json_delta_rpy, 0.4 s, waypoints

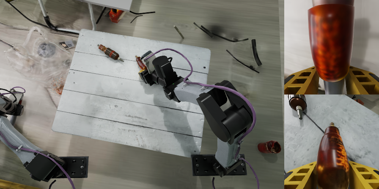R 409 -34 13, 60 46 -66, 61 -79 0, 40. L 292 699 -294, 6 29 -96, -16 -94 -29, 34. Camera 49 -2 883, 27 -1 -96, -1 -100 1

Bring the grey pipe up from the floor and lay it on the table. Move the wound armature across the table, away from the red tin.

{"right": {"position": {"x": 4.6, "y": 9.3, "z": 30.8}, "rotation": {"roll": 0.6, "pitch": -1.0, "yaw": 0.7}, "grip": 0.29}, "left": {"position": {"x": -6.2, "y": -15.4, "z": 33.4}, "rotation": {"roll": -1.1, "pitch": 0.9, "yaw": 0.6}, "grip": 0.16}}
